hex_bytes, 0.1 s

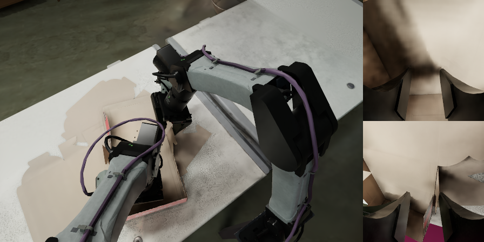R -44 621 289, -38 92 -8, 89 39 26, 43. L -78 665 136, -17 99 -2, -19 -1 98, 43. Camera 685, 0 89 46, 100 0 0

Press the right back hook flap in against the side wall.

80080080080080080080180080080080380A80080B
